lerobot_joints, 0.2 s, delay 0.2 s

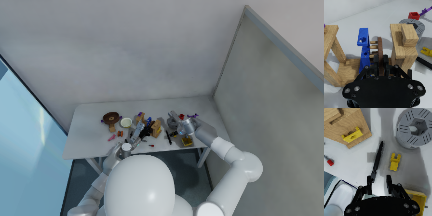R joints 92 44 -101 -85 106 52 -12, 544 -158 105, 35 29 -89, 53 -85 -7, 28. L joints -26 18 37 -86 -28 22 0, 602 13 102, 82 -51 -26, -53 -85 1, 7. Camera -57 -51 1142, 63 -3 -78, -3 -100 1
{"right_j1.pos": 91.7, "right_j2.pos": 44.4, "right_j3.pos": -101.3, "right_j4.pos": -84.8, "right_j5.pos": 106.5, "right_j6.pos": 51.9, "right_j7.pos": -12.0, "right_grip.pos": 40, "left_j1.pos": -25.7, "left_j2.pos": 17.5, "left_j3.pos": 36.9, "left_j4.pos": -85.9, "left_j5.pos": -27.9, "left_j6.pos": 21.8, "left_j7.pos": 0.0, "left_grip.pos": 11}

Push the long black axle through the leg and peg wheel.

{"right_j1.pos": 86.7, "right_j2.pos": 40.3, "right_j3.pos": -101.9, "right_j4.pos": -88.7, "right_j5.pos": 131.6, "right_j6.pos": 42.4, "right_j7.pos": -44.3, "right_grip.pos": 39, "left_j1.pos": -25.7, "left_j2.pos": 17.5, "left_j3.pos": 36.9, "left_j4.pos": -86.0, "left_j5.pos": -27.9, "left_j6.pos": 21.8, "left_j7.pos": 0.0, "left_grip.pos": 0}
